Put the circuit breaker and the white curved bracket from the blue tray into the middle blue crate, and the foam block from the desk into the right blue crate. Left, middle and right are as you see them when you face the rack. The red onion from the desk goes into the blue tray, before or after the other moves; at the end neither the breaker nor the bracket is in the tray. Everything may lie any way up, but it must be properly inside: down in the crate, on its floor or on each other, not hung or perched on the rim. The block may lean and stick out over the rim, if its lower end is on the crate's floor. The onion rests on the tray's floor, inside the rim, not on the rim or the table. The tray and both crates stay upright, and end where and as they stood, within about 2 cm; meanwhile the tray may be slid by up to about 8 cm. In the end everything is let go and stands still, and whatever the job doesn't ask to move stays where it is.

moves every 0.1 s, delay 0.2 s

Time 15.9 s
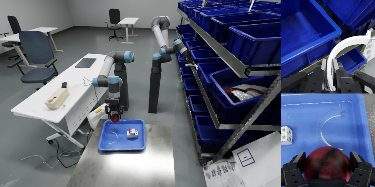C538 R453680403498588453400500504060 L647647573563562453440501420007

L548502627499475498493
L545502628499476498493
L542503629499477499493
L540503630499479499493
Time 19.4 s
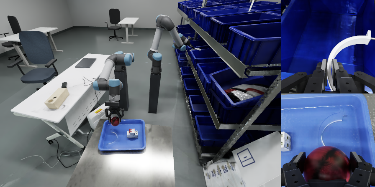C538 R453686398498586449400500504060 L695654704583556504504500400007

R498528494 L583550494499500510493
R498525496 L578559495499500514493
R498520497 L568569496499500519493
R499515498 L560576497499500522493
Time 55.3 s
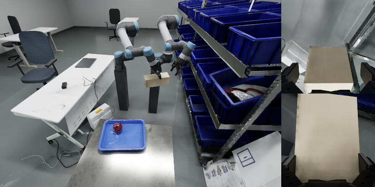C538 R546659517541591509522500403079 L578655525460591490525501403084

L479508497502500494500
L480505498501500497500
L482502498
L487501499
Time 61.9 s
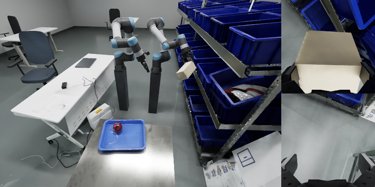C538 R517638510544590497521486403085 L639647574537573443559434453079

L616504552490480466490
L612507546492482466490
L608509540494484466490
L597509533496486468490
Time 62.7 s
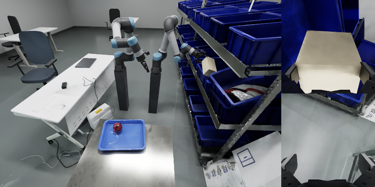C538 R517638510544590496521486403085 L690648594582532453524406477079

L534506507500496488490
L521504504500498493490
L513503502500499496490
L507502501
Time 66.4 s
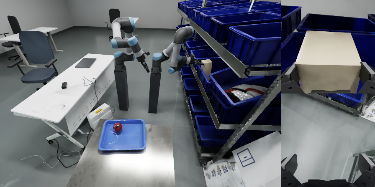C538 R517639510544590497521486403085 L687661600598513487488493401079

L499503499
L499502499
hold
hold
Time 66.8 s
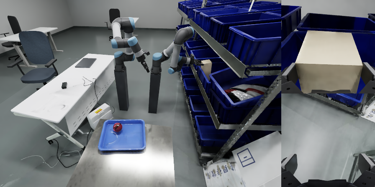C538 R517639510544590497521486403085 L687662600598512487488493401085

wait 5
L500502500
L501505500501501500500
L501509500501503500500
L501512500501505500500
L501515499502507499500
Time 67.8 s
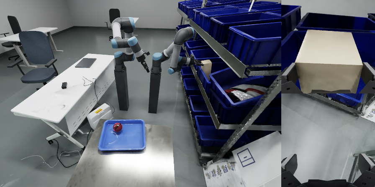C538 R517639510544590497521486403085 L687663600598513486487493401085

L500517499502508499500
L500519499502509499500
L500520499503510499500
L500519499503510499500
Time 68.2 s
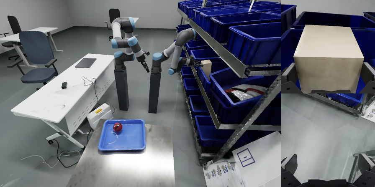C538 R517639510544590497521486403085 L687666600597512481482494402085

L500519499503510499500
L500517499503510499500
L499515500502509500500
L499510500502507500500
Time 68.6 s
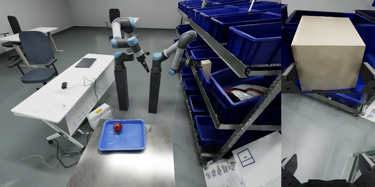C538 R517639510544590497521486403085 L686671600596511473473496404085

L500506501501505500500
L500503501
hold
hold
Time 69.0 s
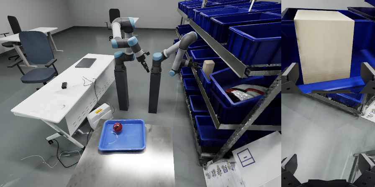C538 R517639510544590497521486403085 L686673599594512468468497405085

hold
hold
hold
hold
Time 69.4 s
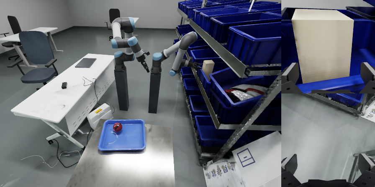C538 R517639510544590497521486403085 L686673600594512467467498406085

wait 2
L494497502
L488495504
L478486505502498504500
L469478506503496507500
L464468504505493514500
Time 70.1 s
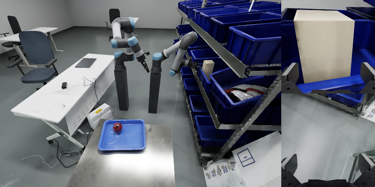C538 R517639510544590497521486403085 L684672601594513468468498405085

L462461502506491519500
L464460501507491521500
L467462501507491521500
L473470502506493517500
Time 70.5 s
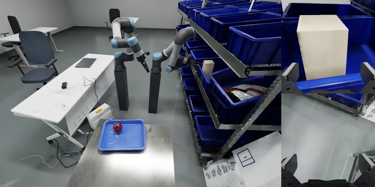C538 R517639510544590497521486403085 L676664601593527475474498403085

L478477502505494513500
L485485502503496508500
L490491501502498504500
L494495501
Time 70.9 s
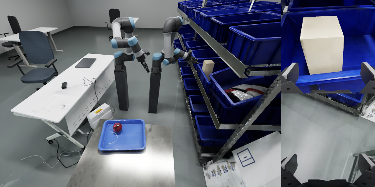C538 R517639510544590497521486403085 L671658601590539481479500402085

L497497501
L498499500
hold
hold
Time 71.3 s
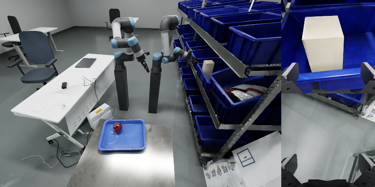C538 R517639510544590497521486403085 L670657601590540482480500402085

hold
hold
hold
hold
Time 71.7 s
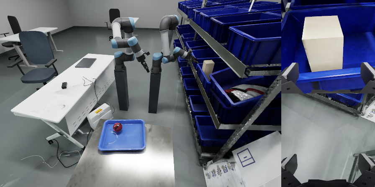C538 R517639510544590497521486403085 L670657601590540482480500402085

hold
hold
hold
hold
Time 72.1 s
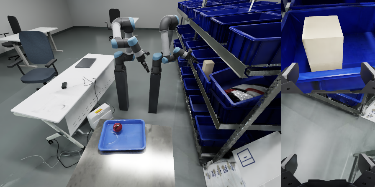C538 R517639510544590497521486403085 L670657601590540482480500402085

hold
hold
hold
hold
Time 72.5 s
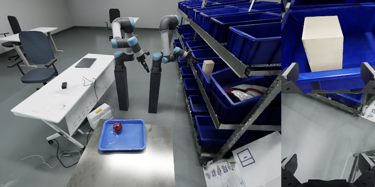C538 R517639510544590497521486403085 L670657601590540482480500402085

hold
hold
hold
hold
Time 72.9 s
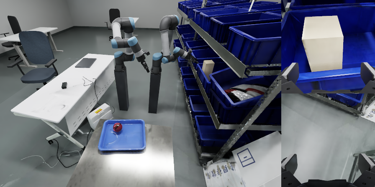C538 R517639510544590497521486403085 L670657601590540482480500402085

done
